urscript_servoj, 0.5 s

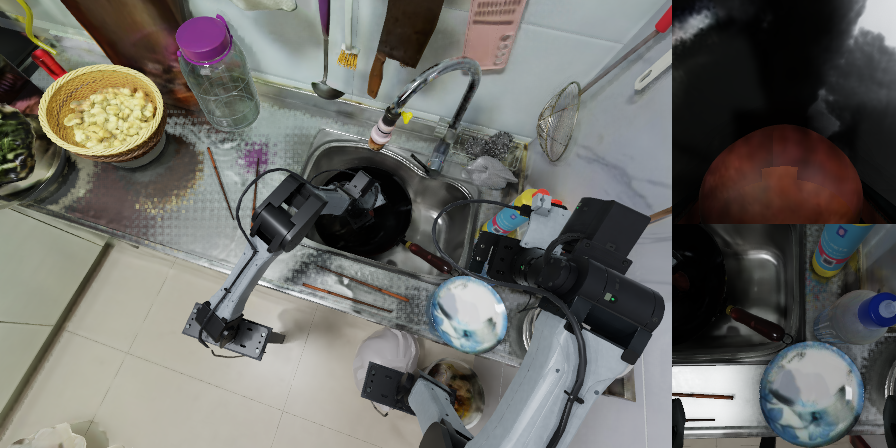R joints -13 77 97 -84 -5 -12, 273 -276 298, 45 -1 -89, 1 -100 1, 98. L joints -24 148 91 -12 8 19, 461 -1 -140, 27 -28 -92, -70 -71 1, 64. Camera 48 -38 819, 35 11 -93, 30 -95 0
servoj([-0.2252, 1.3444, 1.6993, -1.4683, -0.0946, -0.2109]) # right
rq_move(0) # right
servoj([-0.4173, 2.5772, 1.5860, -0.2041, 0.1474, 0.3331]) # left
rq_move(89) # left

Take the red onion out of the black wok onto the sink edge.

servoj([-0.4162, 2.4991, 1.5829, -0.2048, 0.1449, 0.3356]) # left
rq_move(101) # left
